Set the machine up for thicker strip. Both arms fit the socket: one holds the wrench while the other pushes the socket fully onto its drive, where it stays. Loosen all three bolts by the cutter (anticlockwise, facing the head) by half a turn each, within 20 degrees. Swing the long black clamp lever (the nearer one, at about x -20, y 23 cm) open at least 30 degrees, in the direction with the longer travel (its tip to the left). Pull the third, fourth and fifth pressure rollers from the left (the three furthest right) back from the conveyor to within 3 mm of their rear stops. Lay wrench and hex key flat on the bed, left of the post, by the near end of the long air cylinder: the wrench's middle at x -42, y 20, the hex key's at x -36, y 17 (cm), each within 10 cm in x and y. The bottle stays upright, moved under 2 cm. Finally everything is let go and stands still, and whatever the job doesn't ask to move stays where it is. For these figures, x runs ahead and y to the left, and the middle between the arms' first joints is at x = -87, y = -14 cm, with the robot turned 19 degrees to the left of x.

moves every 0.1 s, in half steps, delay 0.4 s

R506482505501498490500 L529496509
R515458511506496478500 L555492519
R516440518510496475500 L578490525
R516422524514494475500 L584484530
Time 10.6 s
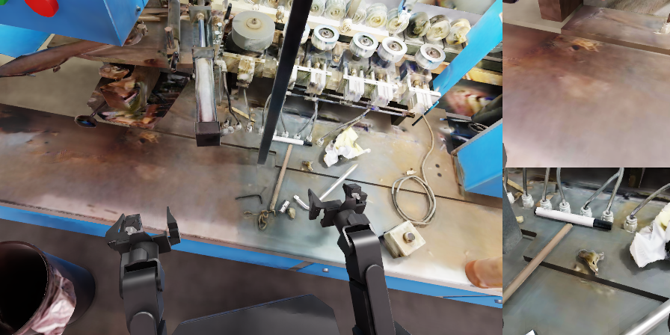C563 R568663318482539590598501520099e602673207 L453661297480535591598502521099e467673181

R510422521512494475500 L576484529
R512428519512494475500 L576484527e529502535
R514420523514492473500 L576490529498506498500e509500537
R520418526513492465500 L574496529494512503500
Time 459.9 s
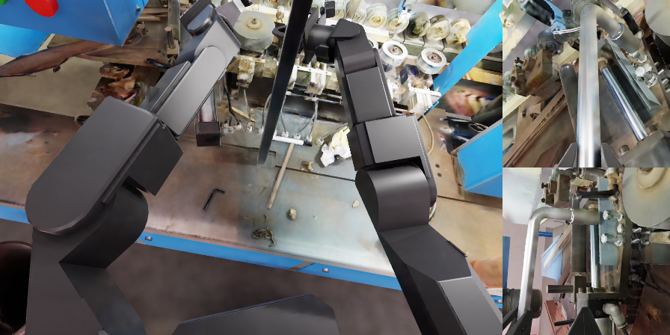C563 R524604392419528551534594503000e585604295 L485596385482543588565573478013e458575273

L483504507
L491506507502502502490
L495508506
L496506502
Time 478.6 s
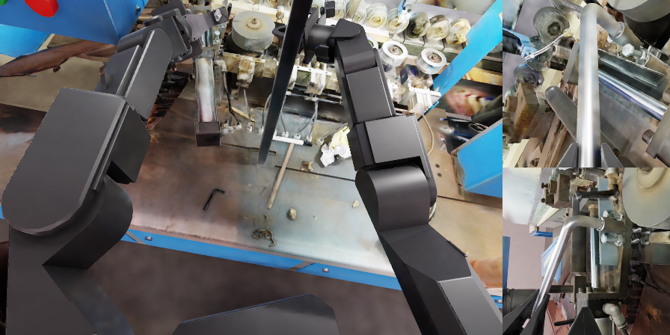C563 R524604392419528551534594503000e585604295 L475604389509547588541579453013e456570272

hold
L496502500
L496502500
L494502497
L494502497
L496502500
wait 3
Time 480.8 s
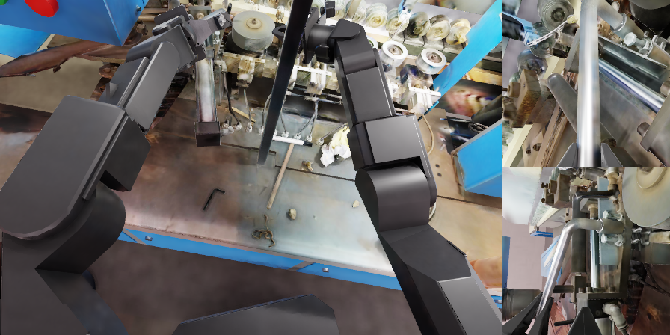C563 R524604392419528551534594503000e585604295 L475605388500546589543580459013e453573271

L523500494500496496490
L525500492500492496490
L529500493500490496490
L525498494500496496490
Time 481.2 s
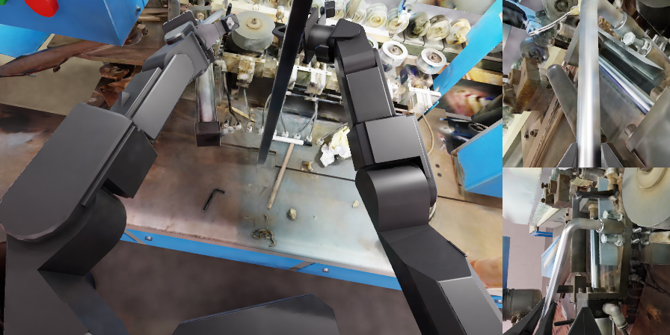C563 R524604392419528551534594503000e585604295 L477606386492544589547580464013e453576271

L522498496500496496490
L524498496500496496490
L522498496
L520496498
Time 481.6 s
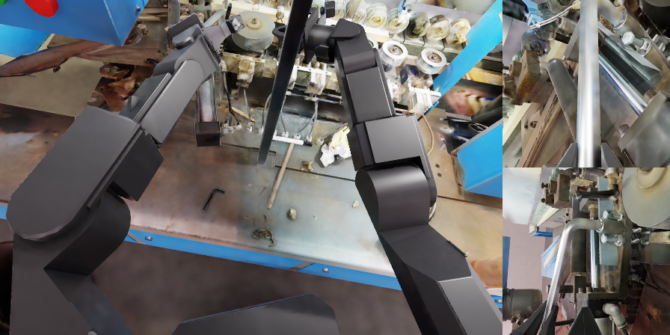C563 R524604392419528551534594503000e585604295 L479606385486544589550580468013e453577272

L520496498
L520496498
L518496498
L518496498
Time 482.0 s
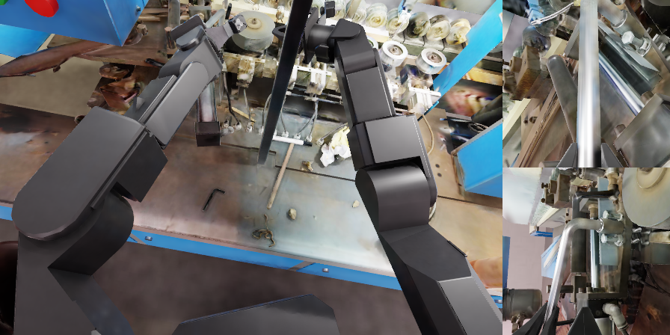C563 R524604392419528551534594503000e585604295 L479607385484544588551580470013e454577272

L518496498
L518496498
L518498498500500496490
L518502496500498496490
L525502494500492496490
L531502493500488498490
L535502493500486498490
L535500493500488498490
L533500495500490498490
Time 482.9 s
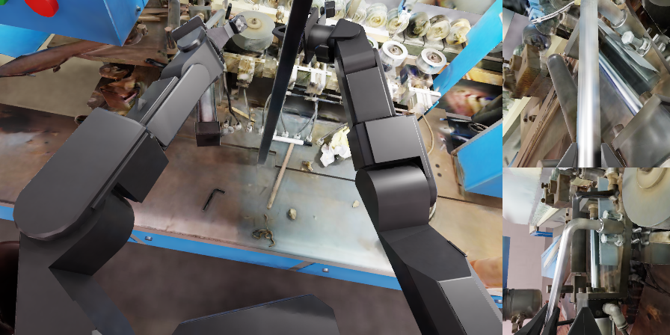C563 R524604392419528551534594503000e585604295 L480607384482544588552580471013e455578272

L535498495498490500490
L537496495498488500490
L534496497500488500490
L526498498
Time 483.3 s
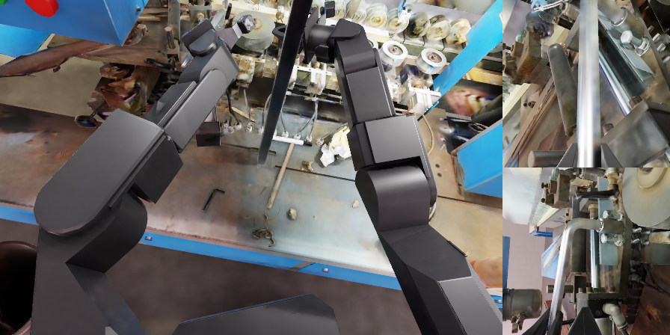C563 R524604392419528551534594503000e585604295 L483607383473543586556580477013e459579274

L526496500500496500490
L530496501500494500490
L532496501500492502490
L528496501500494502490
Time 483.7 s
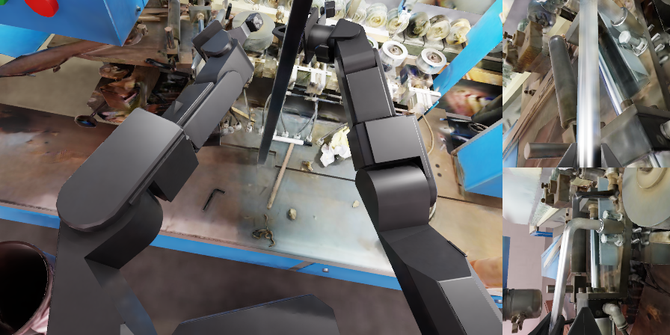C563 R524604392419528551534594503000e585604295 L486607382465544583558580482013e464579275

L526494500500496500490
L522496500
L520496500
L520496500
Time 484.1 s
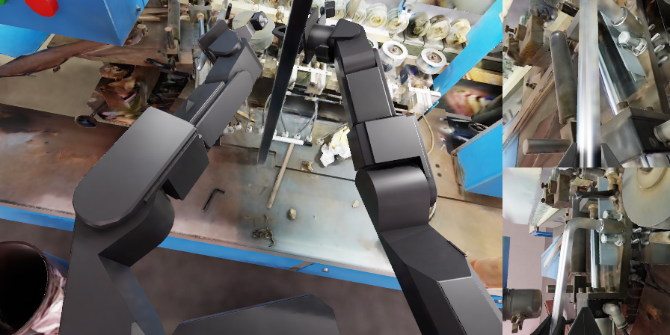C563 R524604392419528551534594503000e585604295 L488607382460544581558580485013e468579276

L520496500
L520496500
L518496502
L516496501
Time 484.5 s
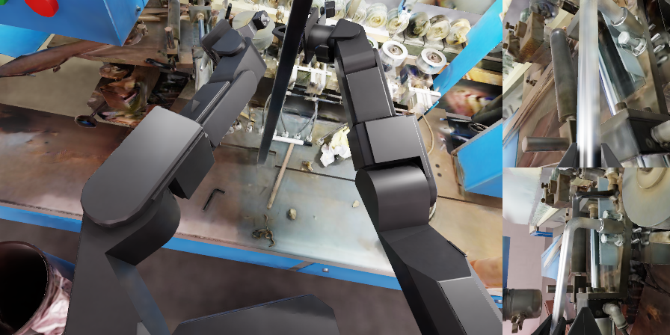C563 R524604392419528551534594503000e585604295 L488607382459544580559580486013e470579276

L516496499
L514496499
L514496499
L512496501
L512496501
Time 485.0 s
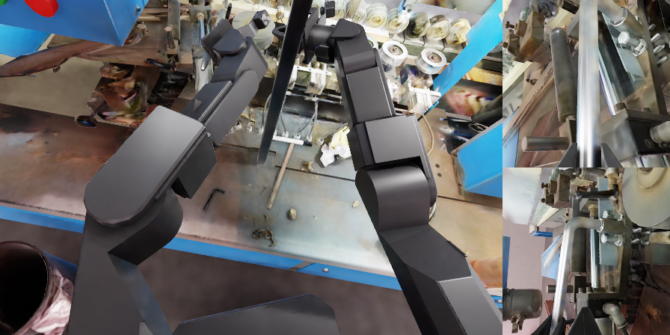C563 R524604392419528551534594503000e585604295 L488607382458544579559580486013e471579276

L510496499
L510496499
L510496499
L506496501500506502490
L500494502498508502490
L492494503498508502490
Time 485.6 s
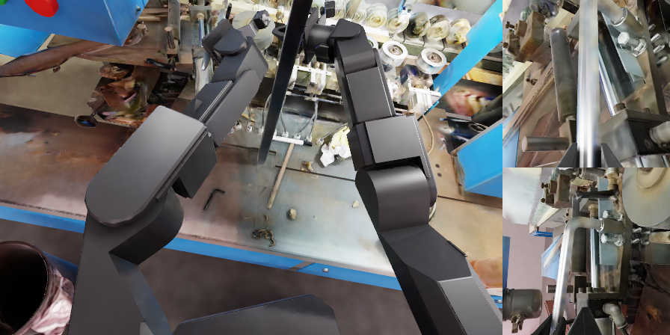C563 R524604392419528551534594503000e585604295 L489607382458544579559580487013e471579276

L484496503498508500490
L478498500498506500490
L474498500498506502490
L478496500498504504490
L482494502497504506490
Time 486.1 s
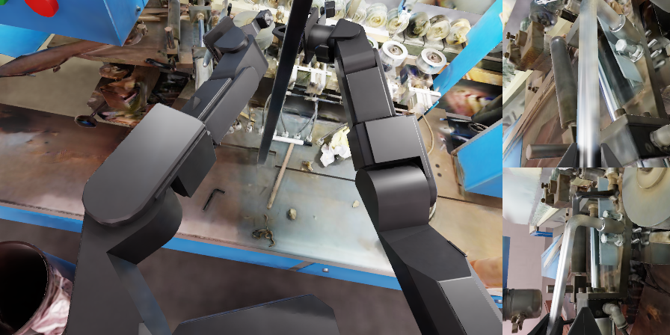C563 R524604392419528551534594503000e585604295 L490606383461544581556581483014e470578276

L484492503498504504490
L484490503500504502490
L482488504500506498490
L478486504499506494490
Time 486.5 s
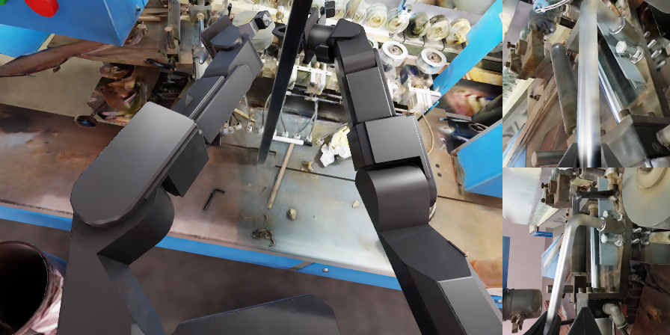C563 R524604392419528551534594503000e585604295 L489605383465544582553582479013e468577276

L466482503501498494490
L455482504502492496490
L455488504500492496490
L458492502500492496490
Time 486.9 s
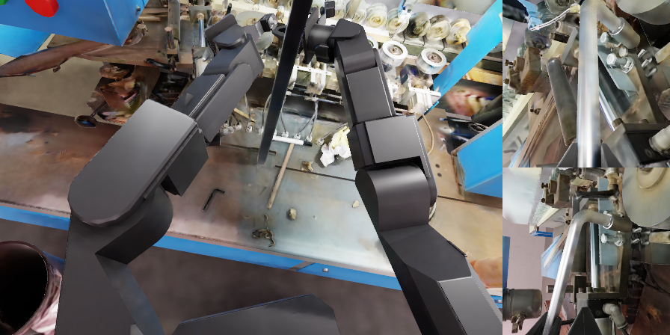C563 R524604392419528551534594503000e585604295 L493605384471545585549583473013e468576276

L458490502501492494490
L456488502502492496490
L462492503500492498490
L480494502
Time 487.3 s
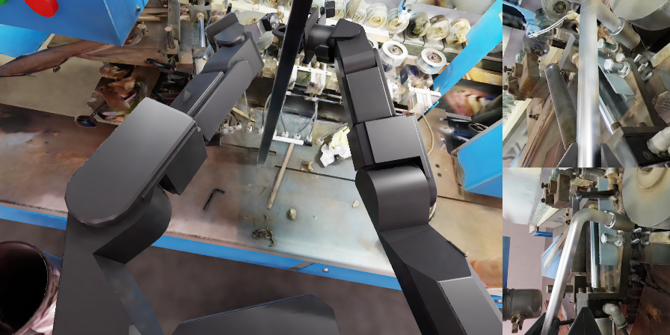C563 R524604392419528551534594503000e585604295 L493604384473545585548583472013e467575275

hold
hold
hold
hold
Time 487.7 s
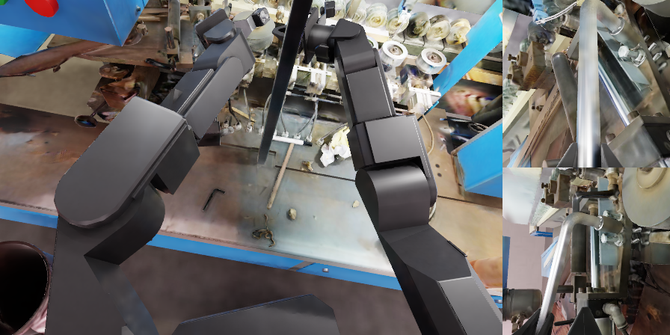C563 R524604392419528551534594503000e585604295 L488603384470545584551582474013e465575275

L504500500
L506500501
L506500501
L504500498
hold
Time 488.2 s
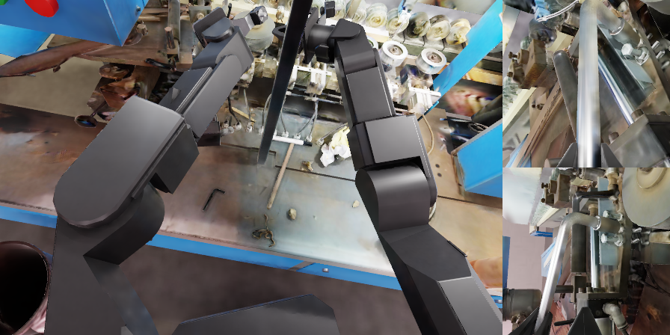C563 R524604392419528551534594503000e585604295 L487603384470546584551582474013e465575275

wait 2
R526498484509498493500 L506494499
R551496466516494483500 L512488499
R559496467520496484500 L516484499
R573498472522498482500 L520478500
R564492464524492480500 L518474500
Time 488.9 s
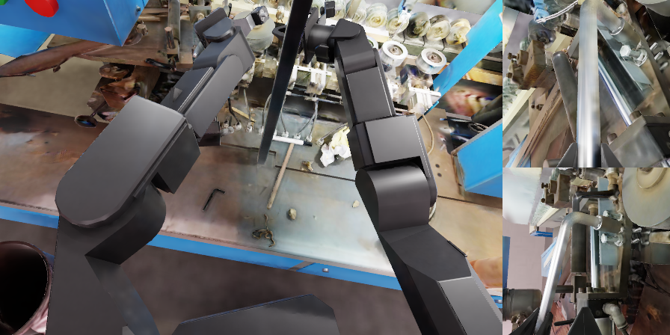C563 R524603392418528550534594503000e586605294 L487603384470546584551582474013e466574275

R551494464520494482500 L510476499
R559498465520496482500 L502472496
R558500457524492480500 L501468492
R551504464520494482500 L501472492
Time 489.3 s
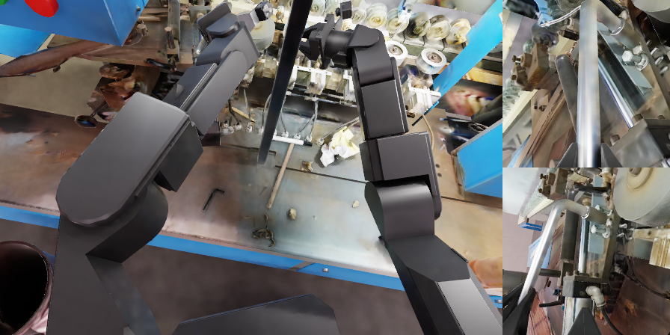C563 R534602386419530550543589515000e594613291 L490600384470546584551582474013e467573275

R552510458518496480514 L502464478502500498490
R545508446522492478506 L495462465
R534508457518494482500 L490472473
R534514461516496483500 L483480460503500494490
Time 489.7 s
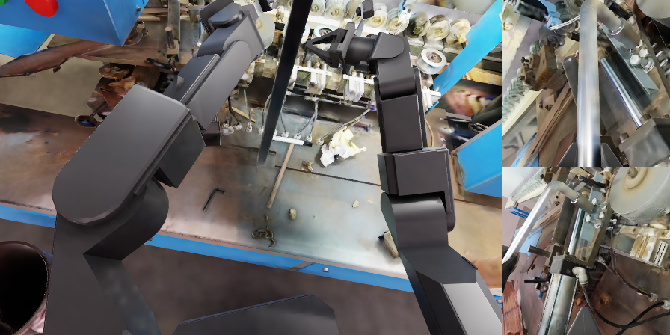C563 R544601379420532550551581530000e604618287 L491594383469546583551582474013e467570275

R525512450520492480505e535530469 L483490438501498490490
R523516450518494482506e535530469 L489498441501502490490
R524516454515496485507 L487508439501504490490
R525510450520494484505 L492514431499502488490
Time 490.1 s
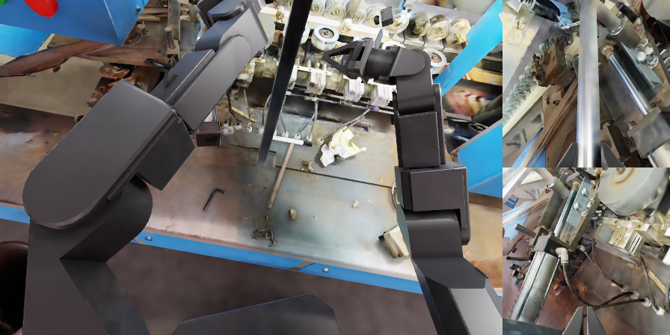C563 R552601372422535552558570541002e614623282 L490588378469546583553581475013e461568273

R523512448520494482500 L490512427499504486490
R523520446518494482500 L486508428501504486490e434534470
R521516444520492480500 L487506425501504488490
R521514448520494482500 L490508427501504488490
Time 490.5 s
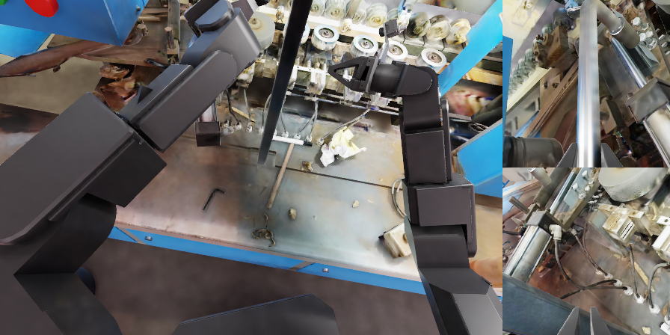C563 R555603363423538552563558552007e619627277 L487586367470547583560577478013e449570269

R519514449518496482508 L492506427503506492490
R515514447518494482508 L493504423501510492490
R513510447518492484505 L493508425501512494490e445500459
R508508451518494484505 L491506425500514496490e444494455
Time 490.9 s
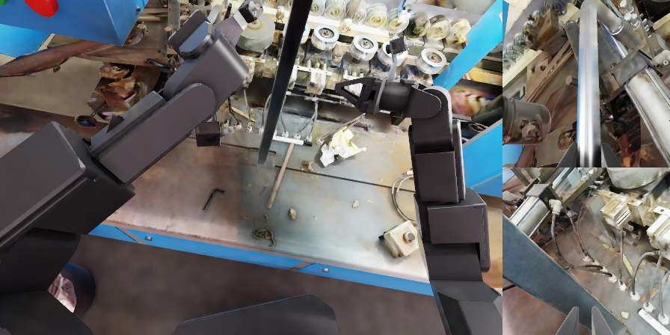C563 R559606353425540553566543561008e627630271 L484586353474550583567571478013e437574263

R500504454520496482505 L491502421502518502490
R494502453518494484500 L497500423502518500490
R480498456515492485505 L497500423502518500490
R470496459516494483505 L499506422500520500490e452492448
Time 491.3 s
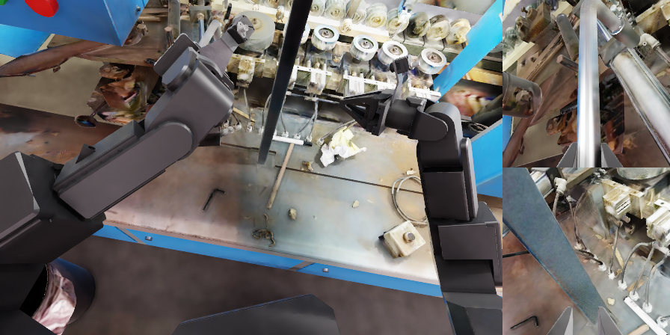C563 R561608344427542554567528569016e633631265 L483586340482551584571566475013e428576257

R463496461515492485500 L497510425500520500490e455488446
R449486463515492487505 L494514435504516502490
R439478468515494485505 L499518444508516499490
R425468467515490489500 L505528446506516499490
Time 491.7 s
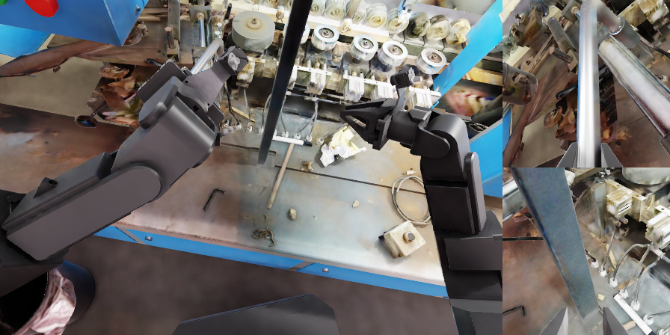C563 R559607338430542558567513573022e636631262 L483585326492550586568566468013e419575249

R420456469517488491506 L506542458509512495490
R428462473517492489505 L506550474513508491490
R426464473517492489500 L510560477511508491490e487546483
R422462469517490489505 L512572481513508491490e491554487
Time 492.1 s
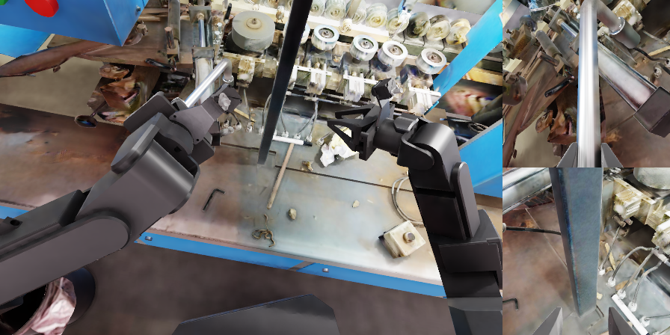C563 R551606332433544559566500575027e634631265 L483587315503547588564566462013e412575241

R424462471515490489505 L513578485515508491490
R428464473515492489500 L515580489511506491490
R455474482510494495500 L507560489
R461484488508494497500e488470523 L503532490
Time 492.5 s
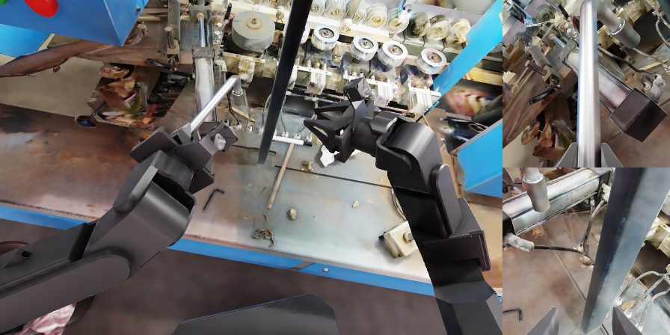C563 R538601329434544561563488577033e625629272 L486593311512536592567566466013e409583238

R462492499507498495500e490466523 L501500494
R462492503509498493500 L501498494
R477490506506500497500 L501498494
R481504512 L500500496
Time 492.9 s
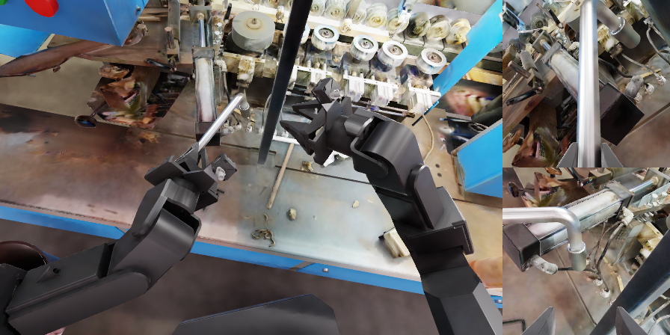C563 R526597325433544561559481579036e616626279 L488605310516530594569565468013e409592237

R484504517
R488504519e497484510 L496502498
R488502517e499482510 L496502498
R491502515 L498502500
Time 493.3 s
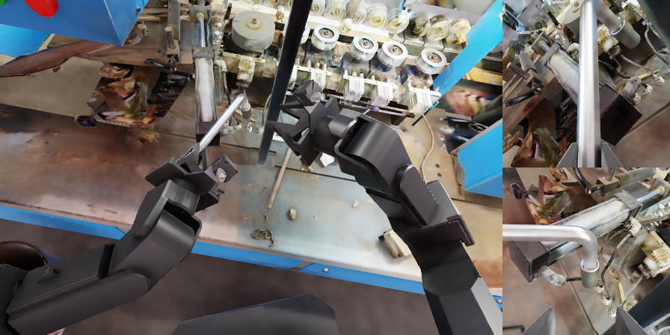C563 R521596325434543561557476579036e614622282 L488605310517530594569565467013e409592237

R492504517
R492506517
R493500511
R495498508
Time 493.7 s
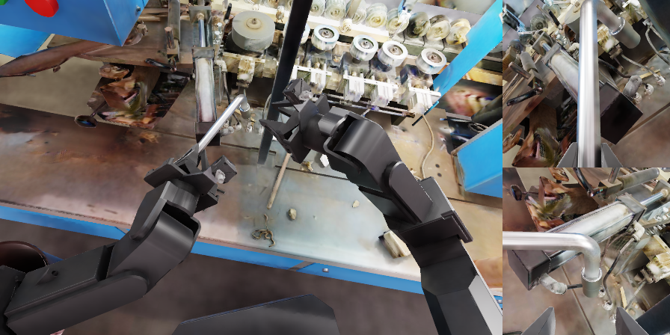C563 R518597326434543561557476579036e613621283 L488605310516530594569565468013e409593236

R499494506
R499494506
R499494506
R499494506
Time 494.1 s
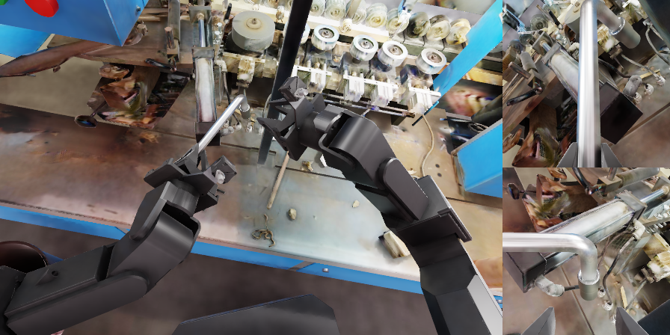C563 R517599328434544561557476579036e612621283 L488605309516529594569565468013e409593236

R500496504
hold
hold
hold
hold
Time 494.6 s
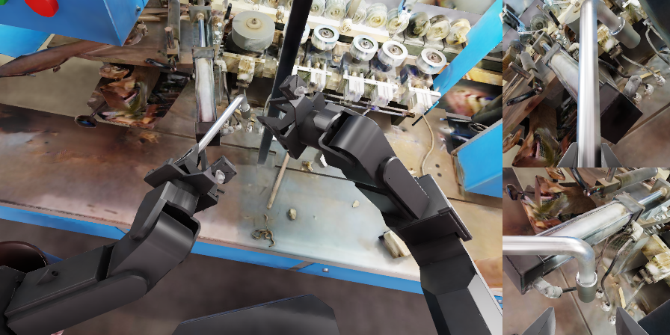C563 R517598329434543562557476578036e612621284 L488605309516529594569565468013e409593236

R487508515498498500500
R471518528
R465524535494500497500
R471524532494500497500
R482514524
R488512521
R486512517
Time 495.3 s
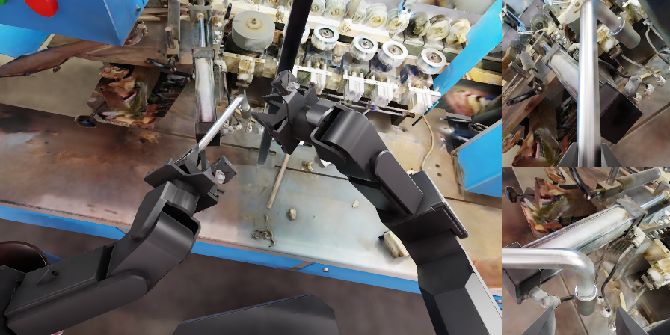C563 R513600332434544561556476579036e610620285 L488605309516529594569565468013e409593236

R487510513
R493508507
R493506507
R491506509
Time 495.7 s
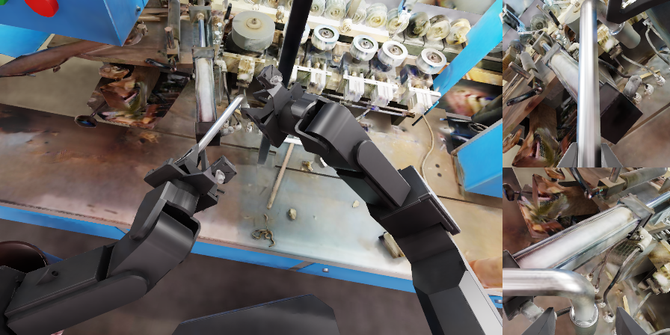C563 R509603336434545560556477579036e606620286 L488605309516529594569565468013e409593236

R489508509
R491508509
R493506509
R495504506
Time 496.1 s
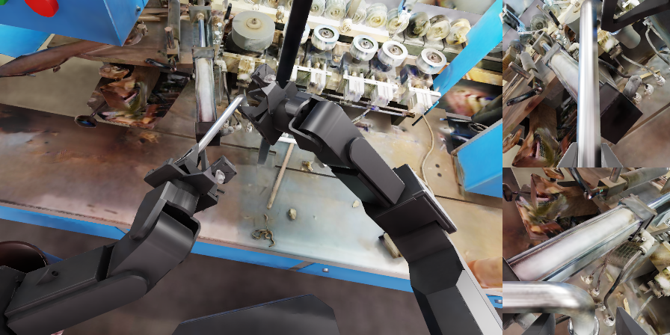C563 R507604338434545560556477579036e604620287 L488605309516529594569565468013e409593236

hold
hold
hold
R500498500500500500463
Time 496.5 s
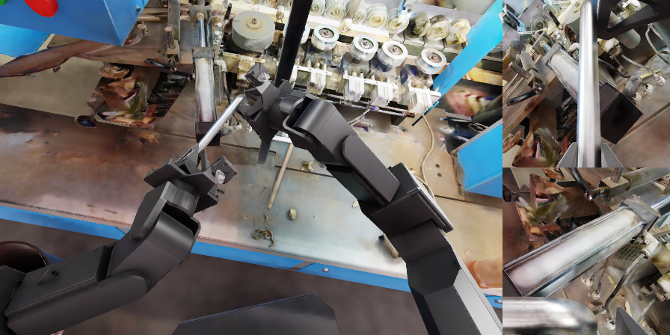C563 R505605340434546560556477579036e603620287 L488605310516529594569565468013e409593236

R500500500500500500463
R500498500500500500477
R502496500500500500486
R500496500500500500486
